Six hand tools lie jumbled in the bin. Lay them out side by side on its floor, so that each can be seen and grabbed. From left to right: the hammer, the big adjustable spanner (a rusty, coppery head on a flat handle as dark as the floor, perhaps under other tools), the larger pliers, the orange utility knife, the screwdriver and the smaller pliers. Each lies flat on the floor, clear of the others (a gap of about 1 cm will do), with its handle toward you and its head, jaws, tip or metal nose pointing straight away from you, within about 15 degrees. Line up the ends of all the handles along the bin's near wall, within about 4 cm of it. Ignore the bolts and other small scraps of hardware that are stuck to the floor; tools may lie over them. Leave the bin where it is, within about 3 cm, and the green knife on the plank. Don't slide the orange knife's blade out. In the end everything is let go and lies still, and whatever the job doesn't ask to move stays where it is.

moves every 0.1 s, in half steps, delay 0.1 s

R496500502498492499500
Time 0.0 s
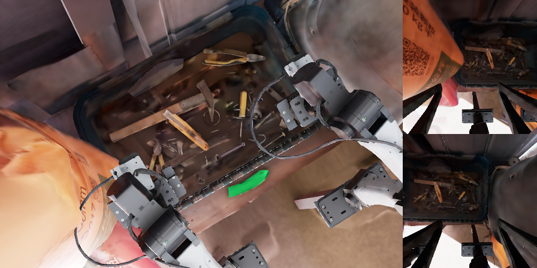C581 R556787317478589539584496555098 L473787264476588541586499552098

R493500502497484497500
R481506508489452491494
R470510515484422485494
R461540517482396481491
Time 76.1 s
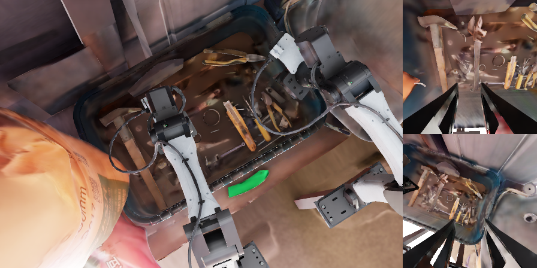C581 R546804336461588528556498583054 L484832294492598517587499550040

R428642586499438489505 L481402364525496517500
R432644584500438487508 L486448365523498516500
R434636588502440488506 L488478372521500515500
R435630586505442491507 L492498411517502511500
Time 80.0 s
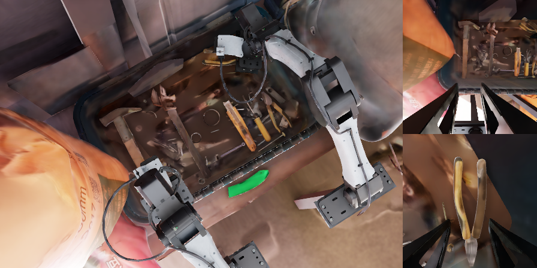C581 R528876362469595503502497600069 L480819265478591536585500552040

R492498509
R492498509
R494496508
R495496509
R495496509
R495498509
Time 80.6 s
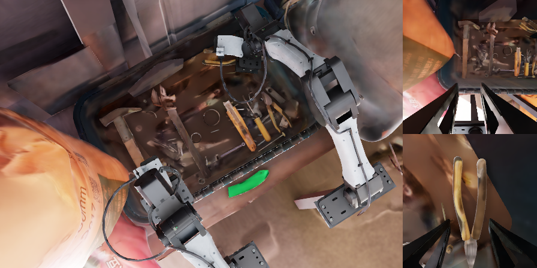C581 R528876363468595504502496600069 L480819264478591536585500552040

R498498506
hold
hold
hold
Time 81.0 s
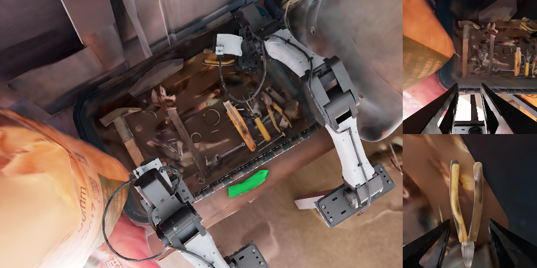C581 R527876364468595505502495600069 L480819264479591536585500552040

hold
R501498498500500500460
R501498498500500500460
R501500498500500500460
R503498500500502500460
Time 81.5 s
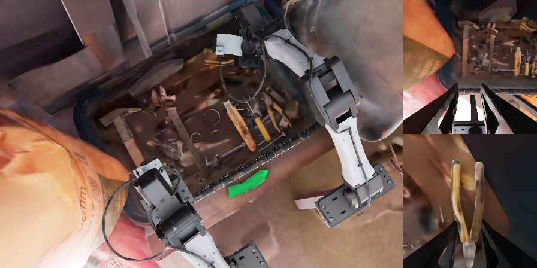C581 R527876363468595505501496600041 L480819264479591536585500552040

R503498500500502500460
R501498498500502500460
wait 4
R501490498
R500480497500500500490
R490452477498482499490
R480424455497464500490
R462418423494434501490
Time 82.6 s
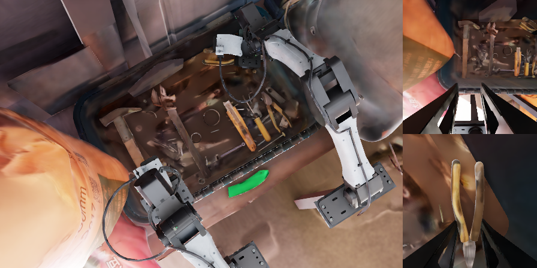C581 R528875362469595503498496600041 L480819264479591536585500552040

R442414394493408502490
R433426405495412509490
R442442419494424511490
R467472452494452511490
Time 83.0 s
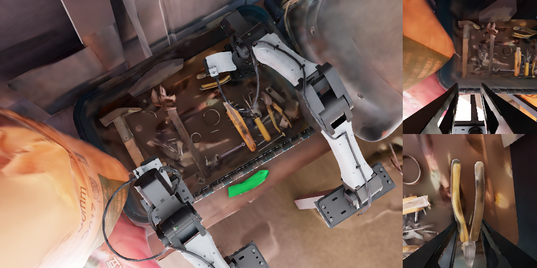C581 R520871347475596488459500591041 L480819264479591536585500552040

R482496478494472511490
R491510492495486509490
R489520494495492509490
R492520491494494508490
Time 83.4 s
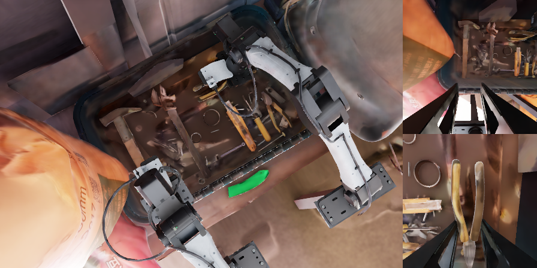C581 R519871345475596486450499587041 L480819264479591536585500552040

R493518489492496507490
R493510489492496507490
R492504491492498507490
R492502491492498507490
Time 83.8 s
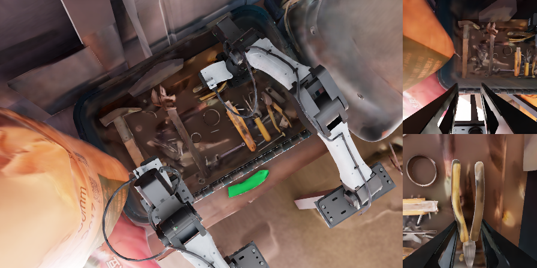C581 R519873345475596487450499586041 L480819264479591536585500552040

R493500489492498507490
R493500489491498505490
R494500488491498505490
R495500491492498507490
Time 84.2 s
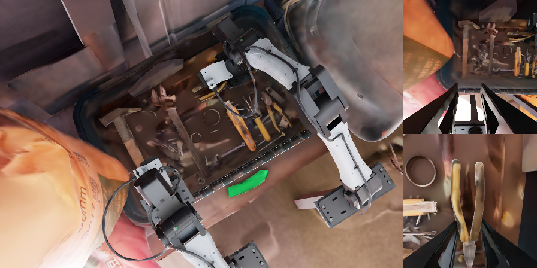C581 R518874345474596486450499586041 L480819264479591536585500552040

R494498495495498506490
R497494497
R498496499
hold
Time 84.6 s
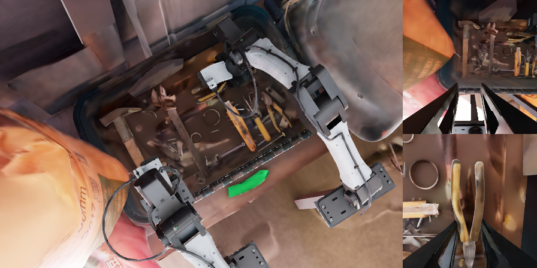C581 R518873344472594483449500586041 L480819264479591536585500552040

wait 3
R502504501
R500510500
R500510500500500500518
R500510500500500500518
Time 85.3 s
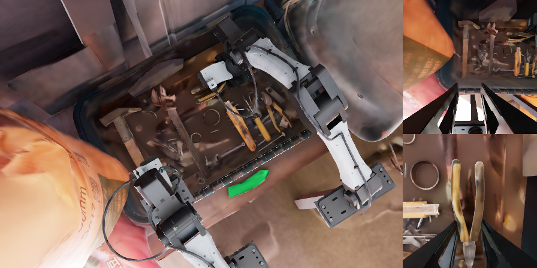C581 R517873344471594483449500586041 L480819264479591536585500552040

R502510501500500500517
R503510503
R505512504
R506512502
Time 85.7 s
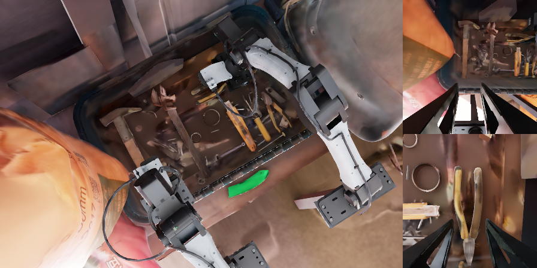C581 R517873344470594483449499586058 L480819264479591536585500552040

R506500502
R507490501
R507450501
R507408501
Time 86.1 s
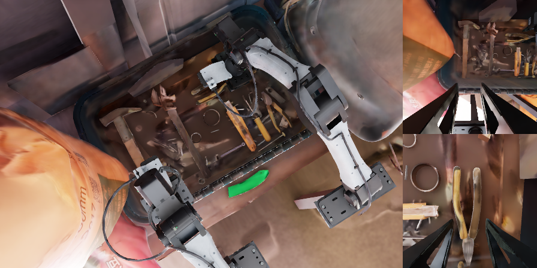C581 R517873344470594482449500586058 L480819264479591536585500552040

R505386504502518494500
R503374505505536494500
R505396504508570491500
R502426504507598488500
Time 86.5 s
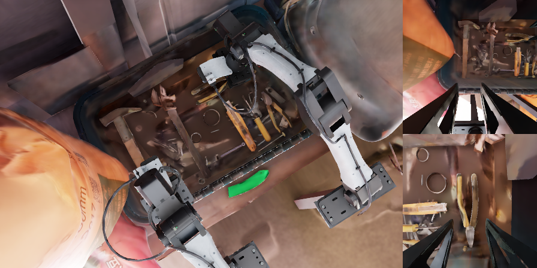C581 R517860345470594486460501592058 L480819264479591536585500552040

R504458501504620485506
R497478503503632484506
R493478512504638485506
R494472521506644487500
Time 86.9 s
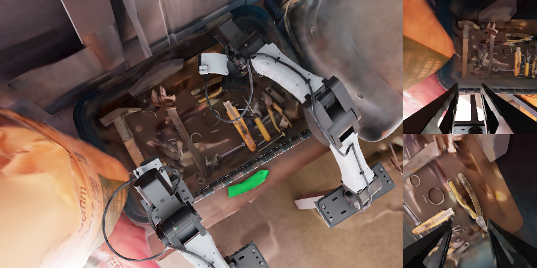C581 R519860343478597498514505599064 L480819264479591536585500552040

R495466522506646489500
R499464520506646489500
R498462519503646490505
R497468516500646490505
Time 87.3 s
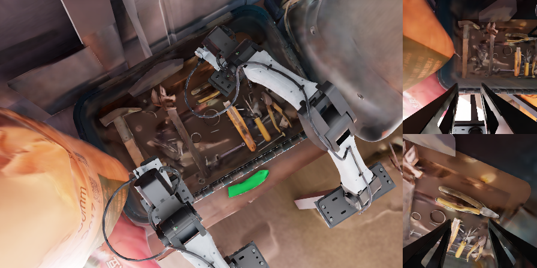C581 R518857345487599509572503569068 L480819264479591536585500552040

R505486509495646491506
R515504497489646488500
R519506492486646489500
R515500494488644490500
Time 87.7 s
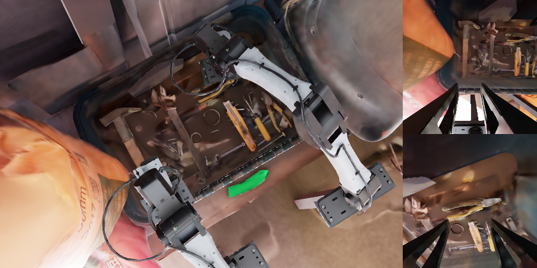C581 R517856346496600508600503508073 L480819264479591536585500552040

R512494494489644494505
R512492492488642496505
R513496490488636498505
R509498489490628500500
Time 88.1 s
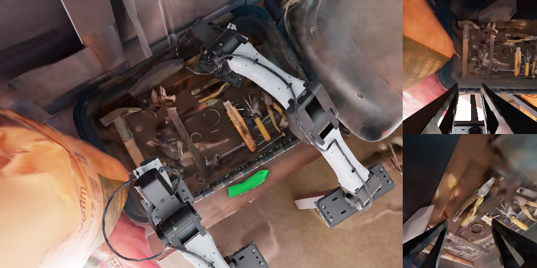C581 R517856345500600502584502446079 L480819264479591536585500552040

R511518493494598498500
R510534498497570497500
R510544500498542496500
R510546500499524494500
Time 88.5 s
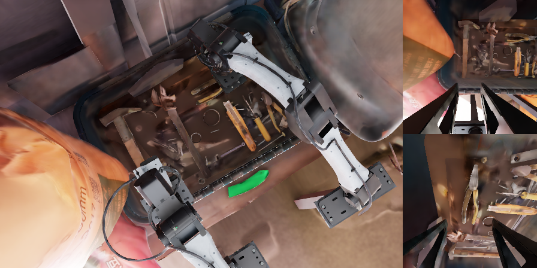C581 R517859343499600498557499418080 L480819264479591536585500552040

R506530505502514494500
R506518505504510495500
R506510505504508495500
R509506502504506495500
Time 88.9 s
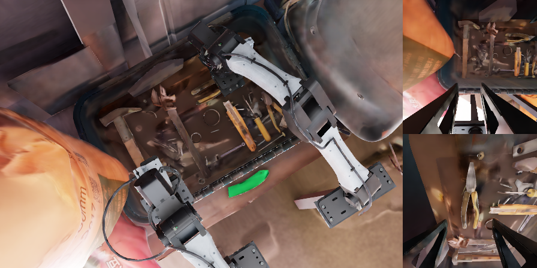C581 R517862344498600498554499416080 L480819264479591536585500552040

R512506502502506494500
R512506502502504494500
R509502502502504494500
R509502502504502495500
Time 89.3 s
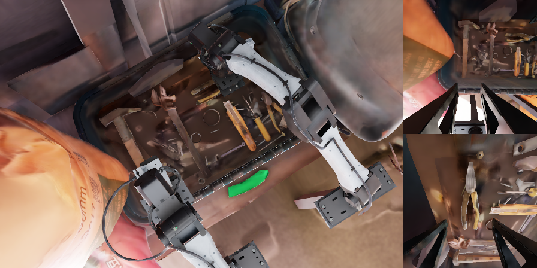C581 R517862344499600498553499415080 L480819264479591536585500552040

R509502502
R506500502
R499494504
R496492505
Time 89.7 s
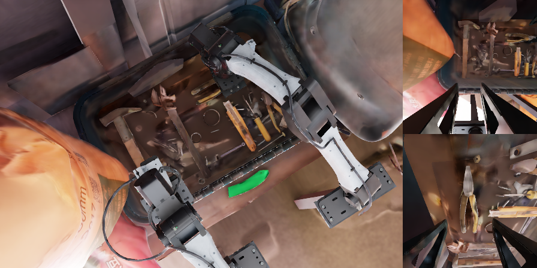C581 R519863343502600498552498414080 L480819264479591536585500552040

R495492503
R496492502
R496492502
R495502503
R493510502
R493538502502502501500
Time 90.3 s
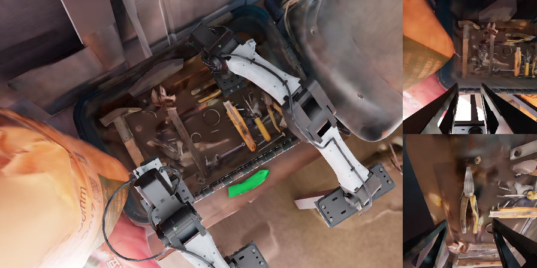C581 R518863344501600499552499414080 L480819264479591536585500552040

R494566501
R500578497
R504582495
R504564495
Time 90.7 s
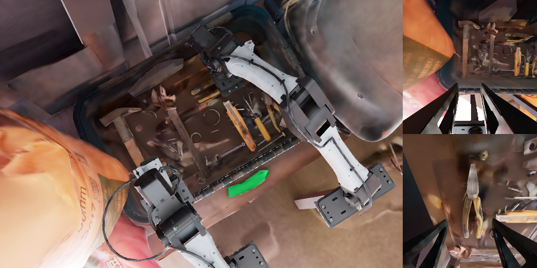C581 R518870345500600500551500414080 L480819264479591536585500552040

R503544497
R503528497
R505524494
R508524491
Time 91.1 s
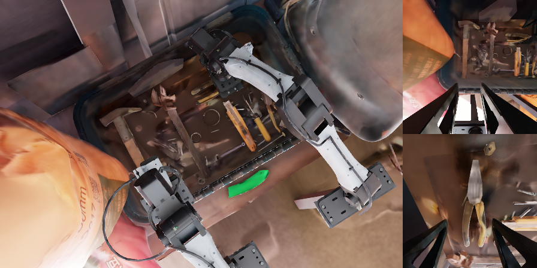C581 R517873345499600501551502414080 L480819264479591536585500552040

R509524489495500496500
R509522492495502496500
R505516494
R503508497
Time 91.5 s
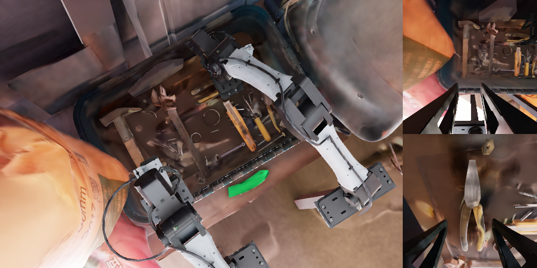C581 R518876344501600500551499414080 L480819264479591536585500552040

hold
hold
hold
R498498499499500502460
